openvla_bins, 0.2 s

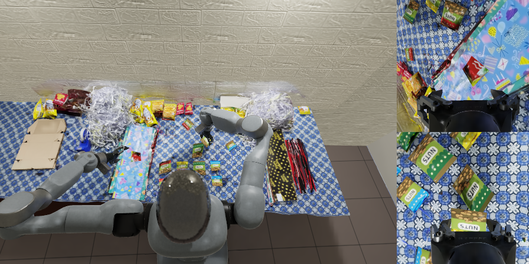R 50 69 1404, -2 55 84, -68 -62 39, 74. L -461 136 1266, 30 -5 95, -64 73 24, 101. Camera 1339, 1 -48 -88

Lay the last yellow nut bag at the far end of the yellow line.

109 135 125 128 123 110 177 128 128 128 128 128 128 254
